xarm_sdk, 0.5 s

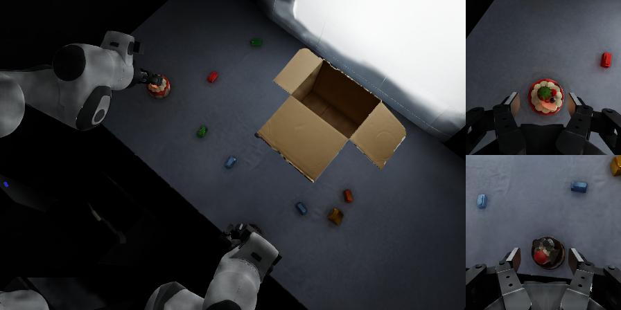R 514 -48 86, 48 19 -86, 7 -98 -18, 61. L 658 450 93, 47 10 -88, 39 -92 10, 61. Camera 420 -74 998, 23 21 -95, 66 -75 0
right.set_servo_cartesian([514.3, -47.9, 86.3, -168.4, -29.0, -1.7])
right.set_gripper_position(612)
left.set_servo_cartesian([657.9, 449.9, 92.9, 173.5, -27.9, 25.8])
left.set_gripper_position(610)

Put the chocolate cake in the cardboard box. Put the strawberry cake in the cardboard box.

right.set_servo_cartesian([531.5, -42.1, 64.0, -168.3, -29.7, -1.8])
right.set_gripper_position(616)
left.set_servo_cartesian([675.7, 453.7, 71.0, 172.5, -28.3, 25.4])
